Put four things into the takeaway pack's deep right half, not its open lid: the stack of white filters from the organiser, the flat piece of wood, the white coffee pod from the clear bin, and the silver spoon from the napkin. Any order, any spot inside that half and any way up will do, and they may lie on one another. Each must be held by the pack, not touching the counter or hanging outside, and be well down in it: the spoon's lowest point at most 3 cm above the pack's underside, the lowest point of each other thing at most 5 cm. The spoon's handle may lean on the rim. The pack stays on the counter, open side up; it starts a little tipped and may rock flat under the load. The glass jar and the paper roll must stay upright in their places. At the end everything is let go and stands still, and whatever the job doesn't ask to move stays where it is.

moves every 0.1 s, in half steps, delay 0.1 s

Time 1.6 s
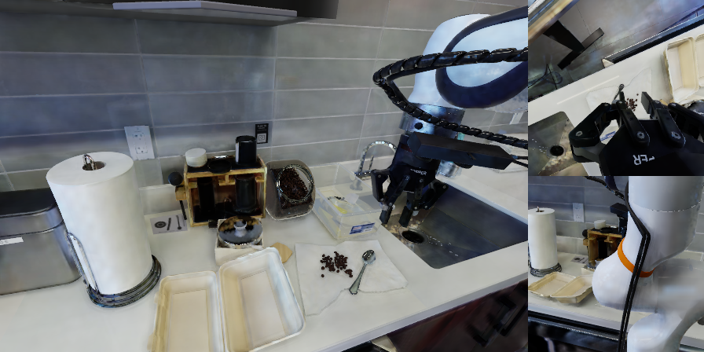C528 R565577357488598487401489510035e637467275

R519562562509536486500
R517556555509534489500
R517562555509534489500
R517568558507534488500
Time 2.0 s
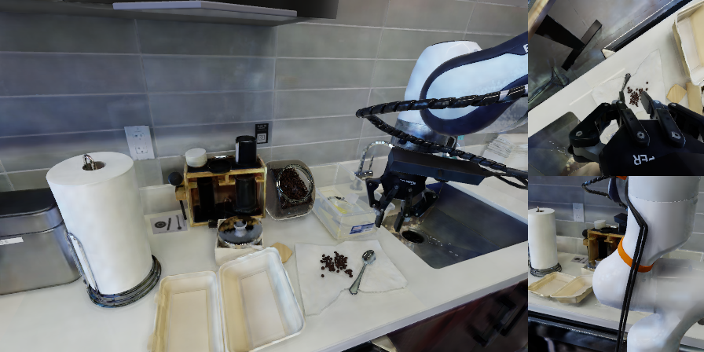C528 R568586365492599492404494526035e632467282

R515568557507534488500
R514576555506532489500
R511580556505530491500
R508580553506528492500
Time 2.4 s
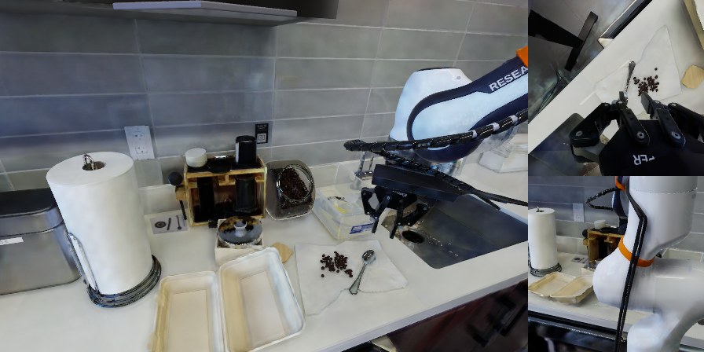C528 R571597372496600497409498541035e628468290

R504562545505522494500
R500556534504516495500
R500546528503512497500
R501542524503510497500
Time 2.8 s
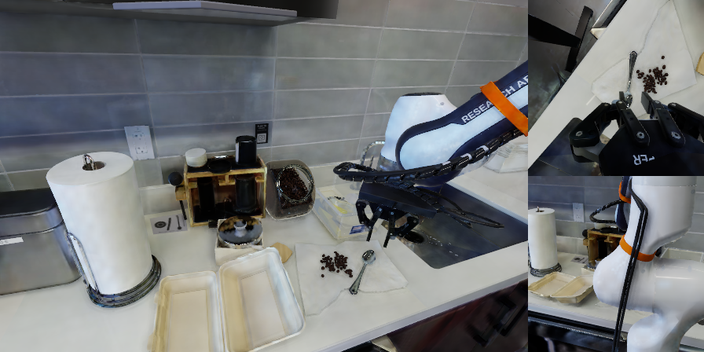C528 R572606376498600498413499549035e624470298

R502538523503508497500
R503532521503508497500
R502524520503506497500
R502518517
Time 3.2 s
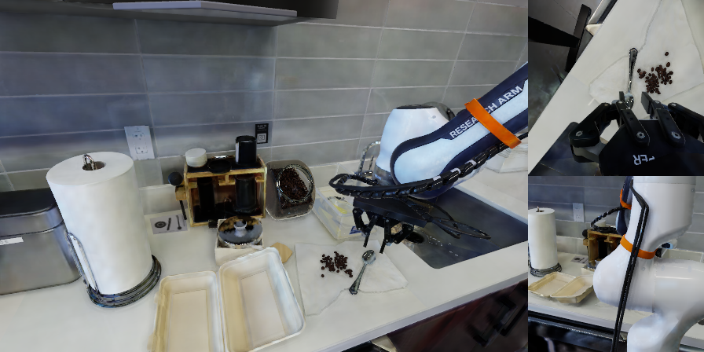C528 R572613378499600499415500552035e622472303

R503516515
R503518515
R504518514
R504518514
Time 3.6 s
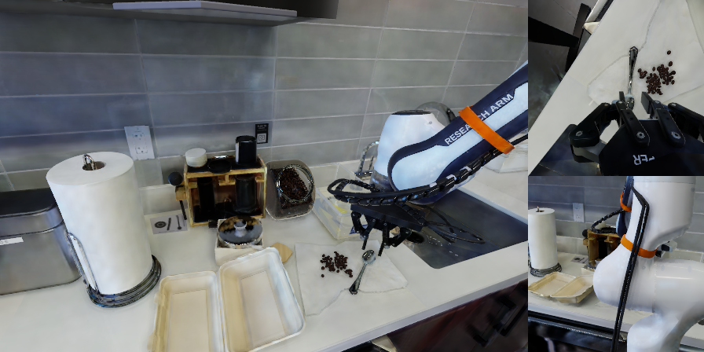C528 R572615378500600499415501553035e621473305

R503512513
R503506513
R503502513
R503498513
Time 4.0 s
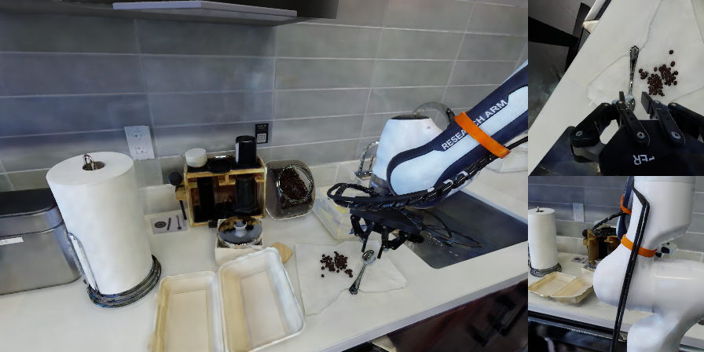C528 R572617378500600499415501553035e620474307

R503498513
R502500510
R504500508
R502500507
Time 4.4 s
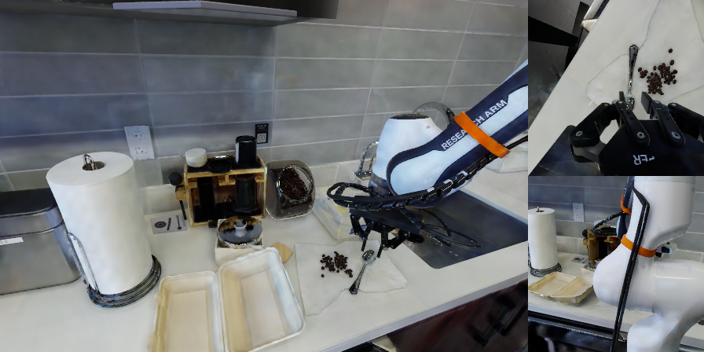C528 R572617379500600499415501553035e620474307

R502500507
R502500507
R502500507
R502500507
R503500505
R502500504
hold
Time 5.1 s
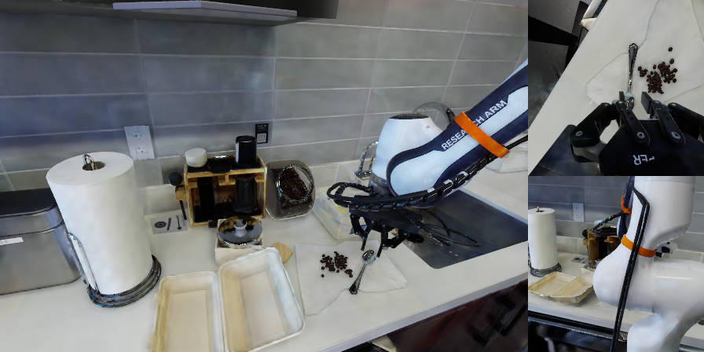C528 R572617380500600500416501554035e620474307

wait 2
R498514499
R496528499
R493552496500502500500
R489572494
R489572494500504500500
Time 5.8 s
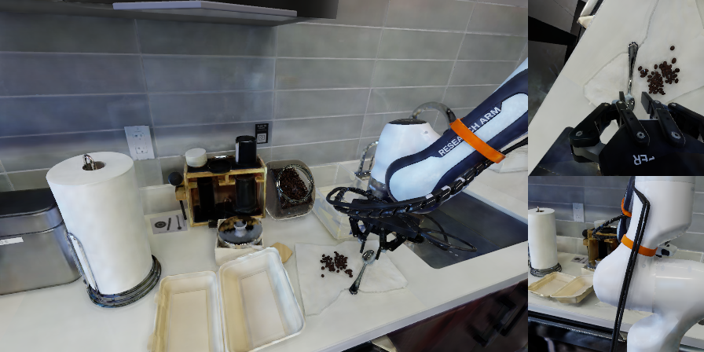C528 R572621380500600500416500554035e618476310

R489564494
R490552497
R490540500
R492534501
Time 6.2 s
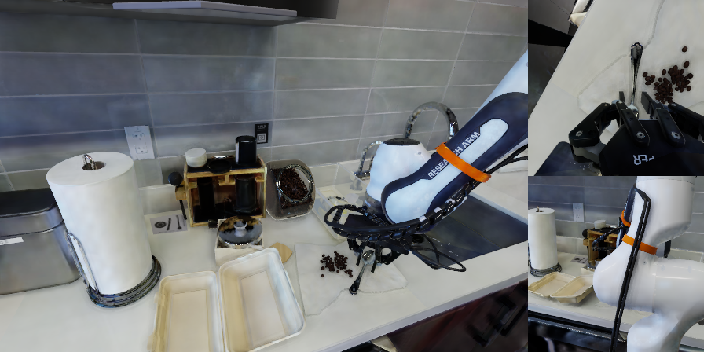C528 R571631379500600500417500555035e615480316

R494530501
R494520501
R497512500
R497504500
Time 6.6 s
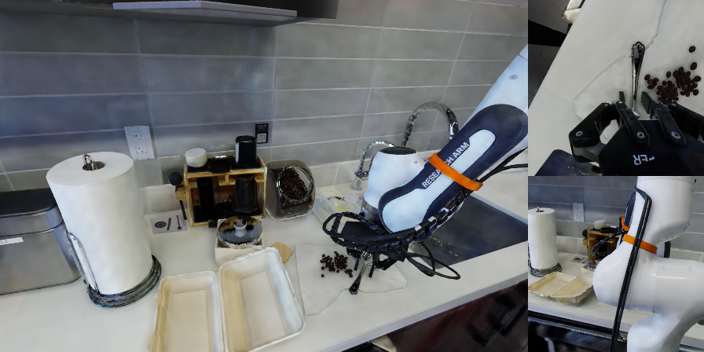C528 R570635379500600500417500556035e614482319

hold
R497500497500500500465
R497500497500500500465
R497502497500500500467
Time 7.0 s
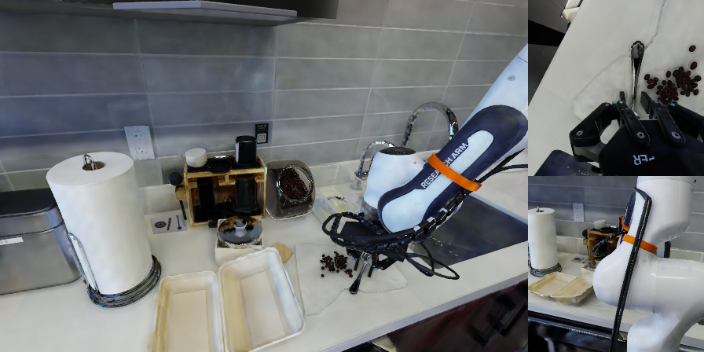C528 R570635379500600500417500556028e613482319

R499502494500500500477
R499502494498500499486
R499502494498500499493
R499502494498500499493
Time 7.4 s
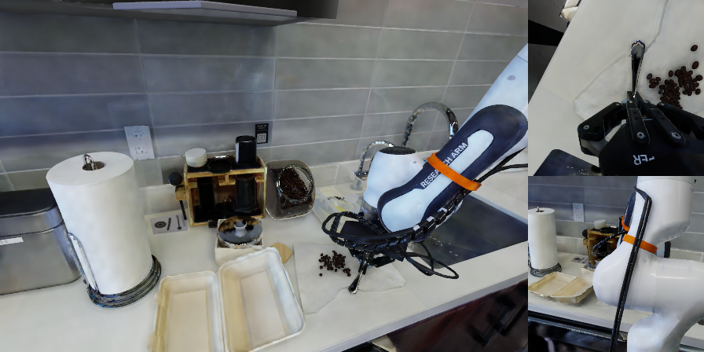C528 R570635380500600500417500556007e613482319

R499502494498500499493
R499502494
R499502494
R499502494
R499502494
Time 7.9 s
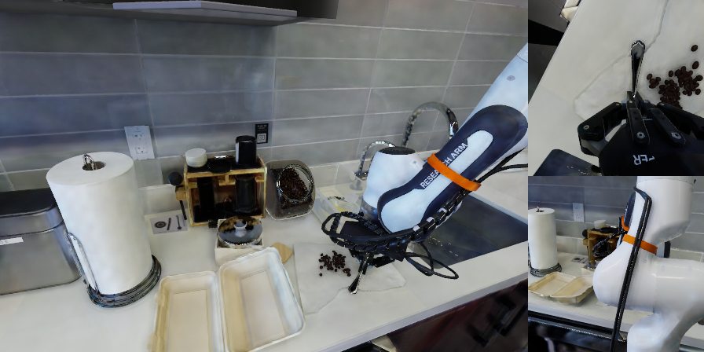C528 R570635380500600500417500556007e613482319

R499488494
R499474494
R498442493
R498410493
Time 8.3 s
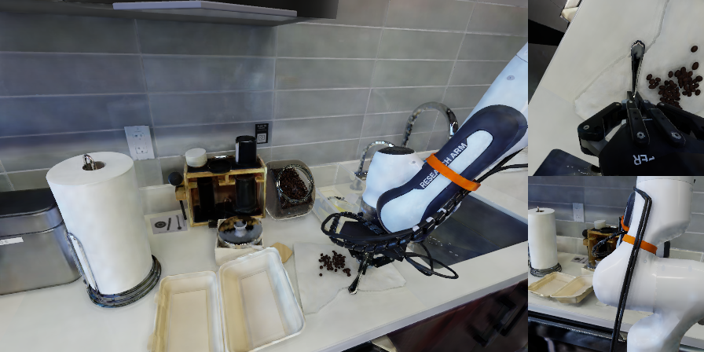C528 R570635379501600500417500555007e613482318

R479378488502496501493
R461356478500490503493
R441370467500486503493
R434394461499484502493
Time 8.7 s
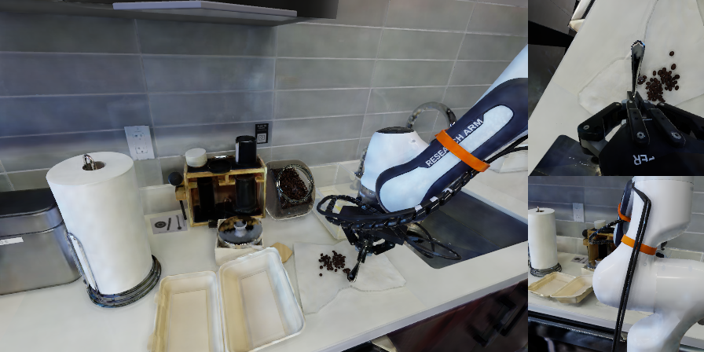C528 R567624379501600500416501555007e615478312

R437422461499484502493
R456450472499488502493
R464462478499490502493
R470468483499492502493
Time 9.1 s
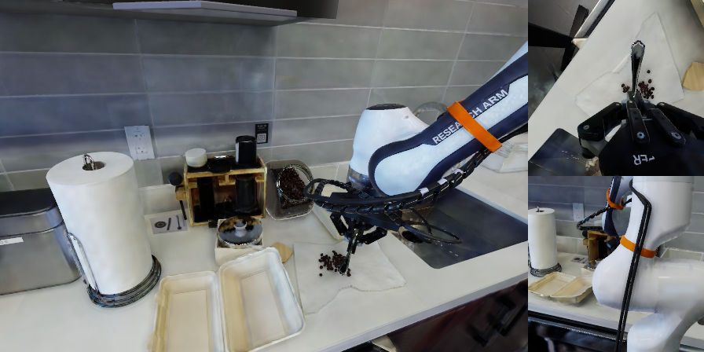C528 R556611374500600500412500547007e617474304

R471468484499492502493
R473468486499494502493
R476468488499494502493
R483472489
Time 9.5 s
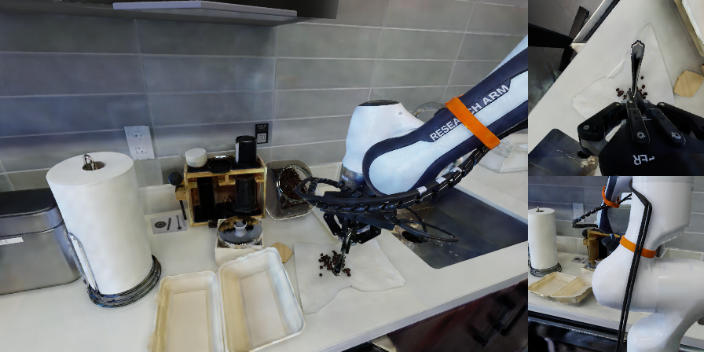C528 R551609372500600500410500544007e616474303

R486472491
R488474490500496500493
R488474490
R486472489
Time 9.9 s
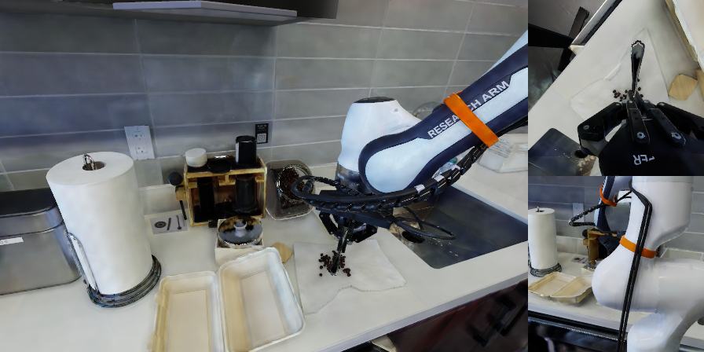C528 R549608371500600500409500542007e616474303

R489474491
R495476493
R501480496
R504480498
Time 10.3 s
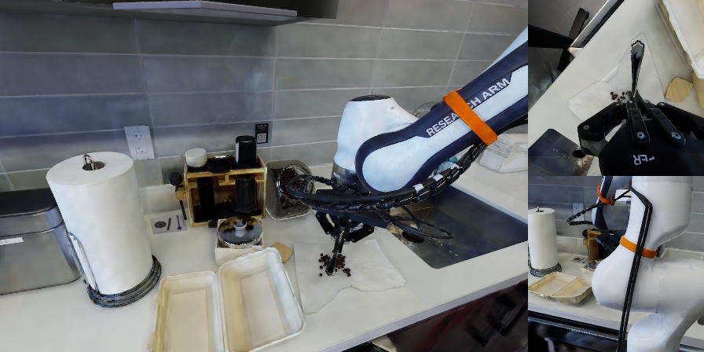C528 R546607370500600500409500541007e615474303

R504482498
R504482498
R504482498
R504482498
R504482498
R504482498
R504486498
R506492499
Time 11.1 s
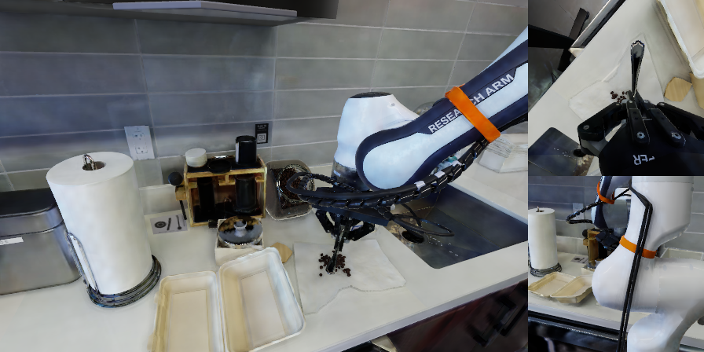C528 R546605370500600500409500541007e616473302

R506496499
R506500499
R506500499
R506500499
R506500499
R506500499
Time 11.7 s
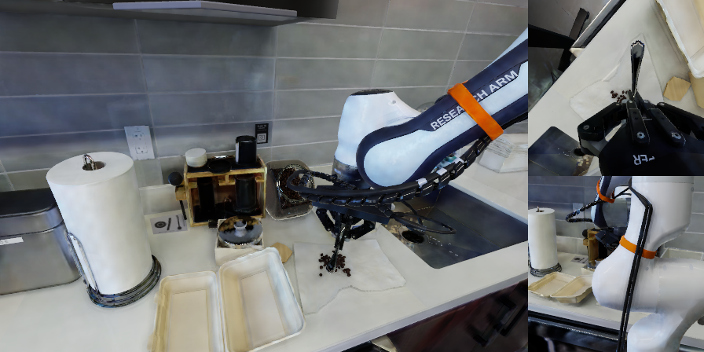C528 R546605370500600501409500542007e616473301

hold
hold
hold
R501502496
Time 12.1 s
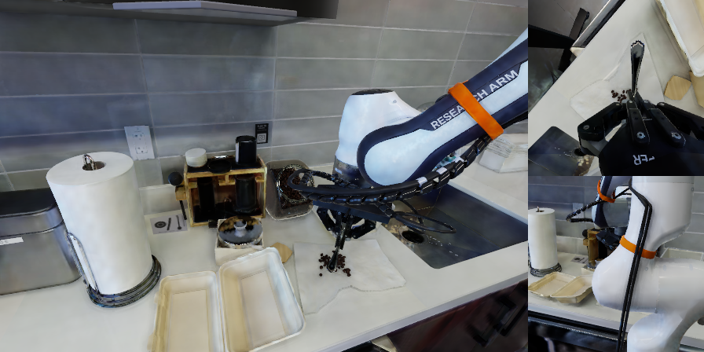C528 R547605370500600501409500542007e617473301

hold
hold
hold
hold
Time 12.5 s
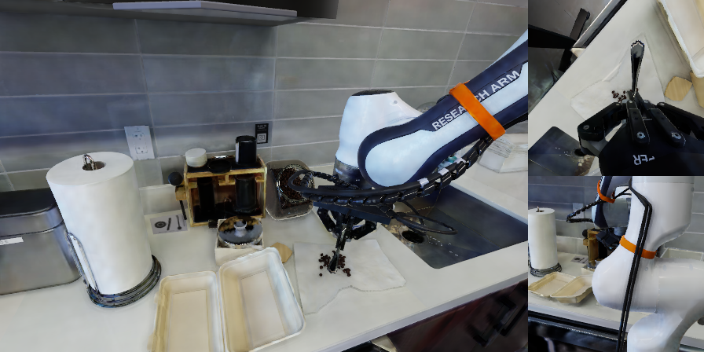C528 R547605370501600500409500542007e617473301

hold
R487500497498492499493
R474500491498488499493
R447498482498476496493
R424498476498466493493
R435500485498472493493
R425506487499468492493
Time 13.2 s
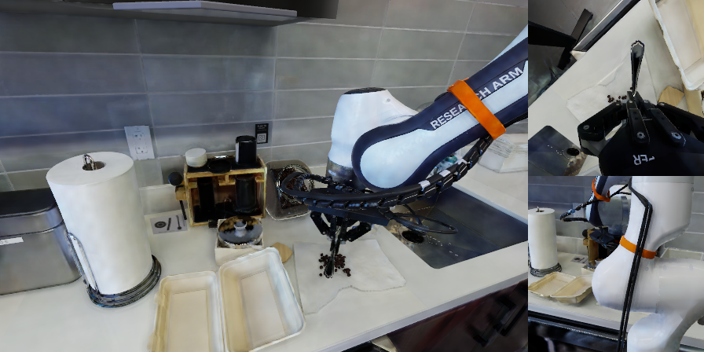C528 R541603365501600500406501533007e615473301

R421510489500464490493
R421512492500464490493
R412512487499462489493
R406512485499458489493
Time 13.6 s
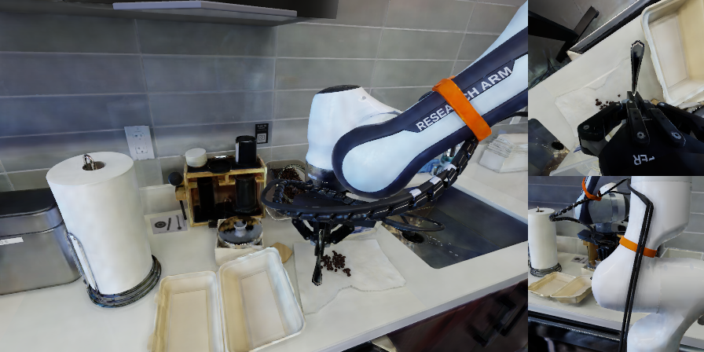C528 R531602361504600500402504518007e611475302

R412512490499462489493
R408518489499460489493
R406524488500460487493
R412528490502462488493
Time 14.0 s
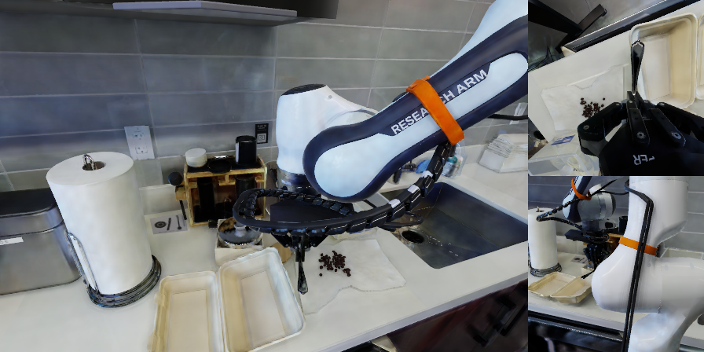C528 R520602356508600501400508499007e605478305

R420552494500466490493
R430574497500470490493
R438590500500474490493
R454604506501480493493
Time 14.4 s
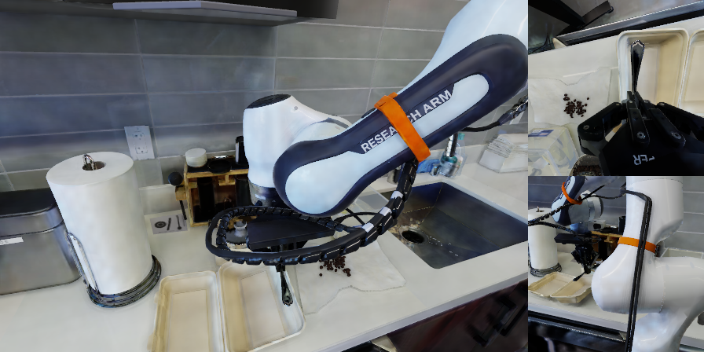C528 R510607352511599502402511484007e598484309

R467606512501488496493
R476600517501492498493
R479572522503494500493
R482562522505496504493
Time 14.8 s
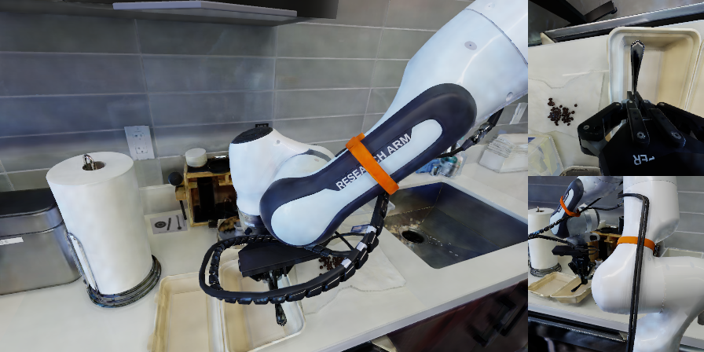C528 R507619351514599500403514479007e592490313

R483554520505496507493
R486552517504496508493
R490552515504494508493
R495544512503494505493
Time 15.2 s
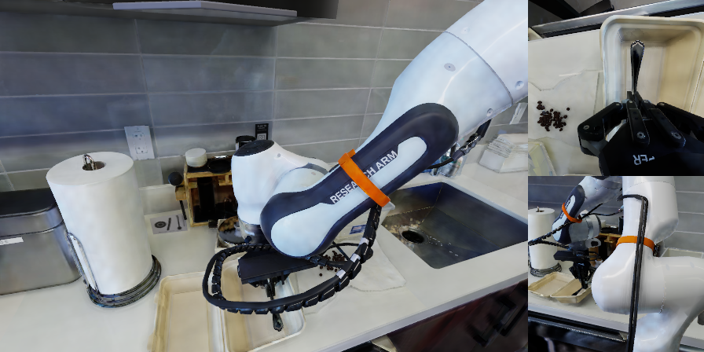C528 R506625352511599500403511479007e590493315

R498540512503494505493
R498538512503496505493
R498538512502496507493
R501540511502496507493
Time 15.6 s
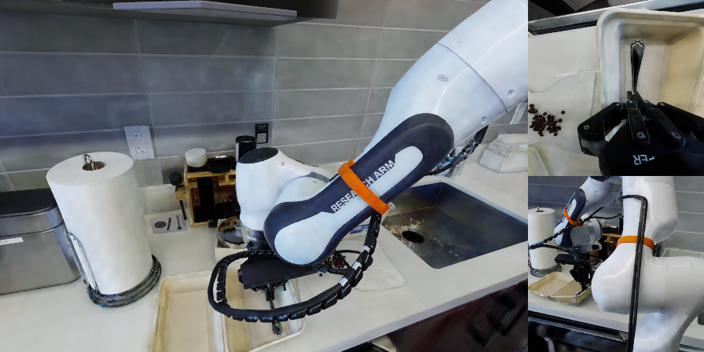C528 R506628352509600500403509479007e590494316

R501540511502496507493
R500534510503494505514
R498528509502494504514
R498522509503494503514
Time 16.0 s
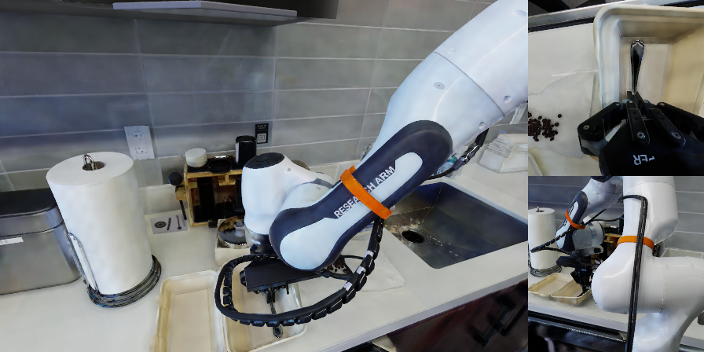C528 R506631353506600500403506479011e590495317

R498520509503496503506
R496520507
R498520509
R499520507
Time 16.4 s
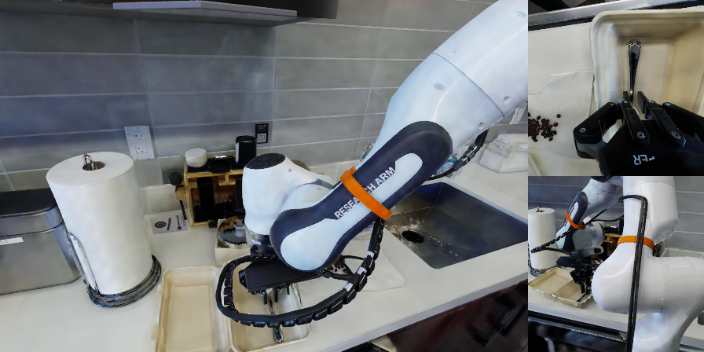C528 R506631353506600500403506478021e590495317

R499520507
R499520507
R499520507
R498520509
R499518507
R498514506
R496510505
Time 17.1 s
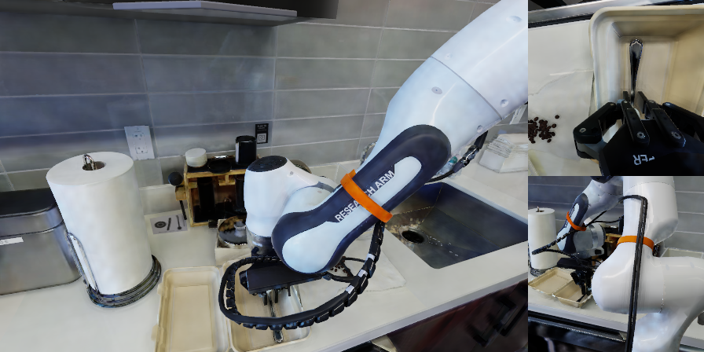C528 R506633353505600500403505478021e589495317

R496508505
R496506505
R496506505
R496506505
R496506505
R496506505
R497506503
R497506503
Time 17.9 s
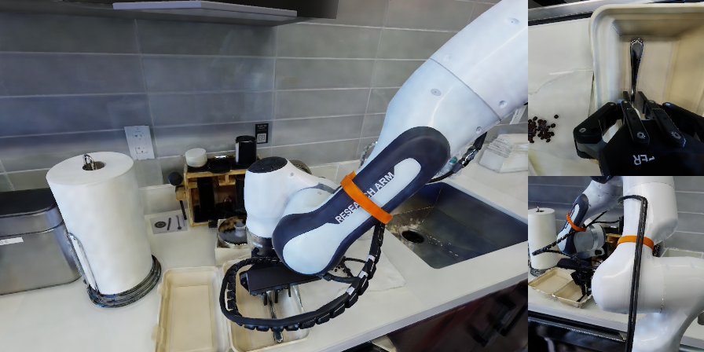C528 R506633354505600501403505477021e589495318

R497504500
hold
hold
hold
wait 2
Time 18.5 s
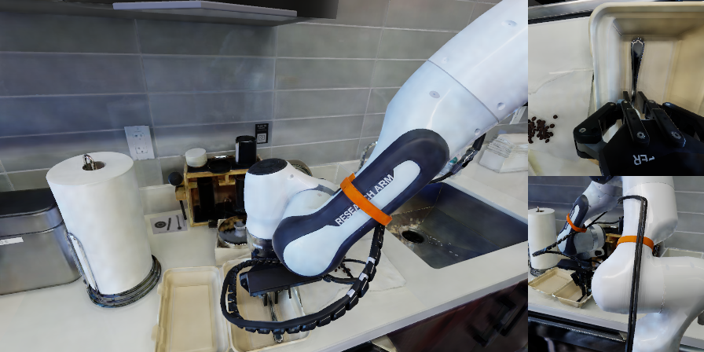C528 R506634354505600501403505477021e589496318

hold
hold
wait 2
R499484502
R499468502
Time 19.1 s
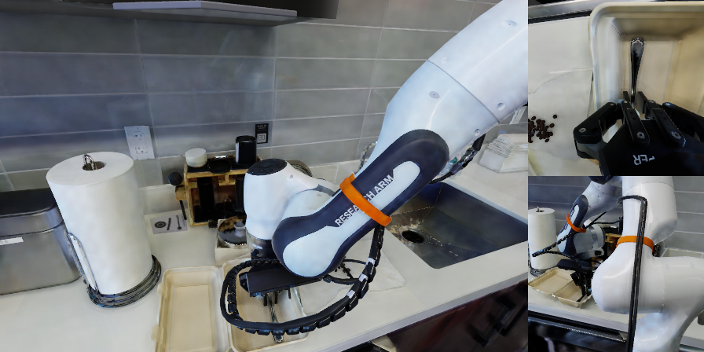C528 R506633354505600501403505477021e589495317

R501434506500492500523
R506404508498486499523
R517392514497472497521
R523394519494462498512
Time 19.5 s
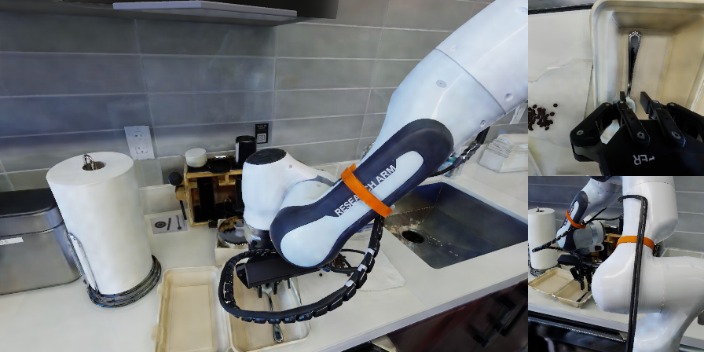C528 R504629356503600503404504474032e590494316

R529410521493454499500
R531426523492450501500
R531442523492448501500
R530450520492448501500
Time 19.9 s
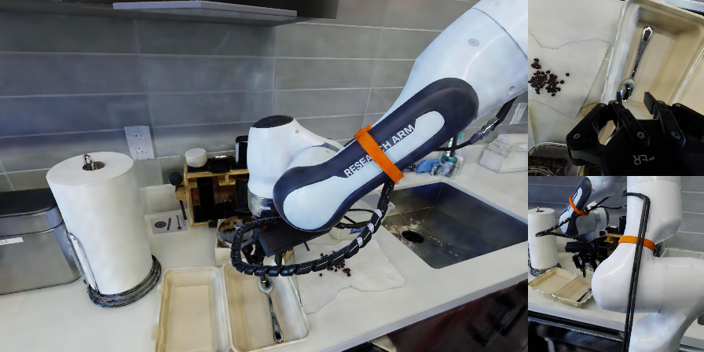C528 R505614362501600504413503450044e596488315

R529456519492448501500
R526460519492448501500
R525466520492448501540
R523468522492448501540
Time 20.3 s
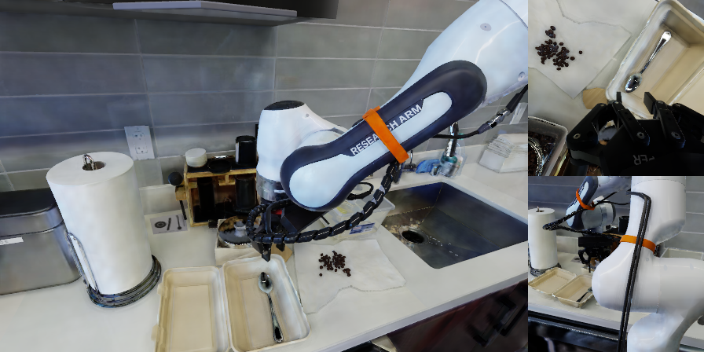C528 R508610367499600504428502431044e599487316

R522474521493448502540
R521476522493448502533
R521480522495448503524
R518484522495448503516
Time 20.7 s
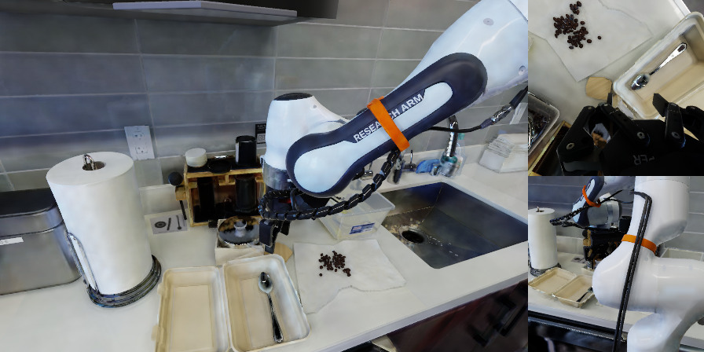C528 R510607374497600503452501412076e603486319

R517488524493448505508
R512492526493446505500
R511496527493446505500
R507500529494446508500
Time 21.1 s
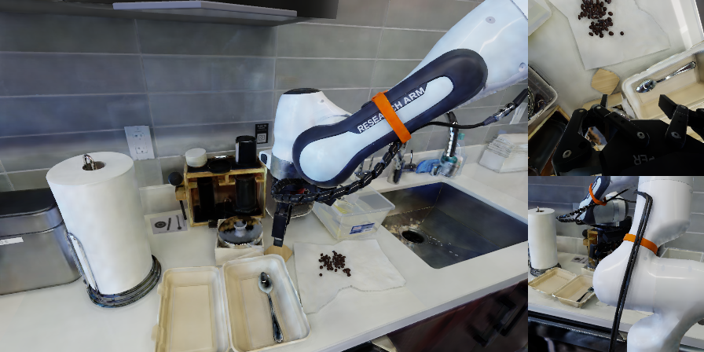C528 R513606379495600502478501402088e605487321

R507504529494448508500
R504504529494448508500
R503504531494448508500
R502506533494448508500
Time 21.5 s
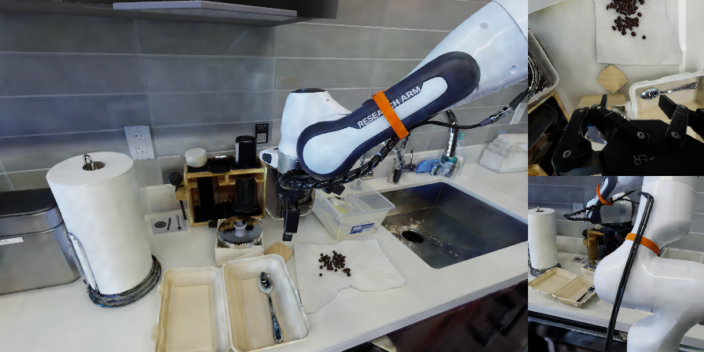C528 R515607385493600500506500400088e607488325

R503508531494446508500
R503508531494446508500
R506512531494446508500
R506512531492446506500
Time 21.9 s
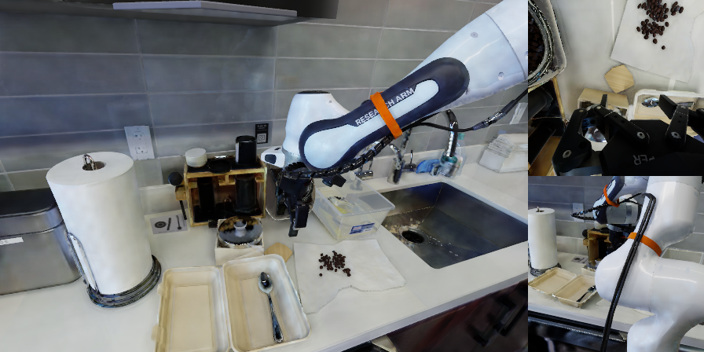C528 R516609391490599497533501405088e609492329

R506518531492448506500
R504518529492452506500
R502516523493462505500
R500514516493468505500
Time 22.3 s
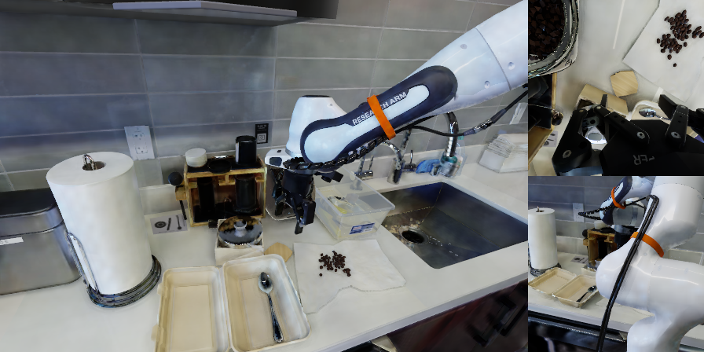C528 R518612395489599494553501415088e611495334

R500510510495474503500
R499508507495478503500
R499508507495480503500
R502502504493486502500
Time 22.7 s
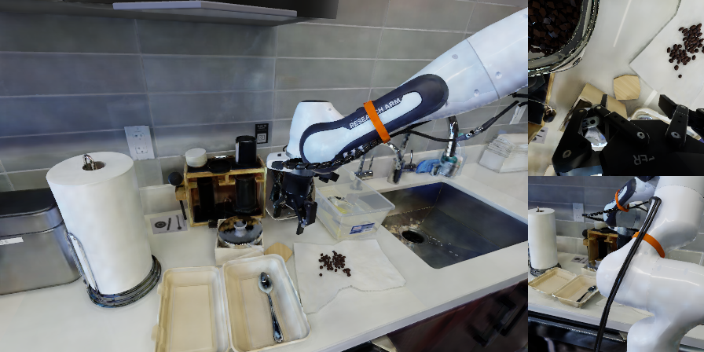C528 R518615398488599491565501424088e611499337

R502504504493486502500
R502504504493486502500
R500502503496488502500
R500498500496492502500
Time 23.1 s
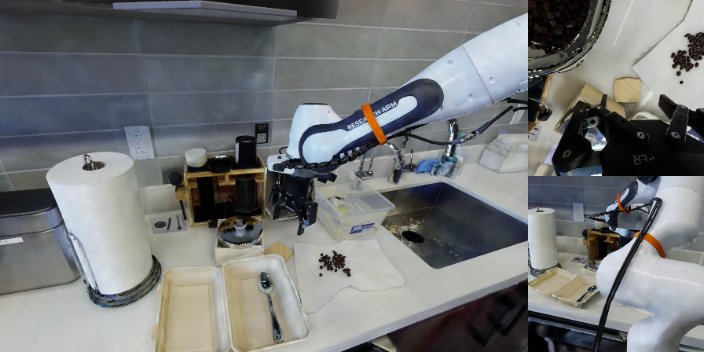C528 R518618399488599490571501429088e611502339

R500494497494496501500
R501490496
R501490496
R501490496
